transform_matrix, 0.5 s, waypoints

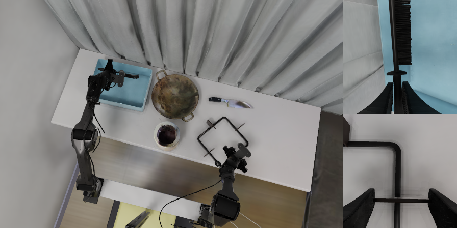R 325 -392 60, 46 -33 -82, -60 -80 -1, 66. L 582 344 164, 60 0 -80, -80 1 -60, 11. Camera 77 -96 1484, 26 7 -96, 24 -97 0
right matrix: 0.657 -0.599 0.457 0.325 -0.498 -0.801 -0.333 -0.392 0.565 -0.009 -0.825 0.060; gripper: 0.066
left matrix: -0.006 -0.802 0.597 0.582 -1.000 0.009 0.002 0.344 -0.007 -0.597 -0.802 0.164; gripper: 0.011

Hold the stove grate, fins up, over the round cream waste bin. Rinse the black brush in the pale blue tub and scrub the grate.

right matrix: 0.650 -0.609 0.454 0.325 -0.507 -0.793 -0.338 -0.393 0.567 -0.011 -0.824 0.060; gripper: 0.025
left matrix: -0.001 -0.803 0.596 0.581 -1.000 0.004 0.003 0.344 -0.005 -0.596 -0.803 0.163; gripper: 0.000
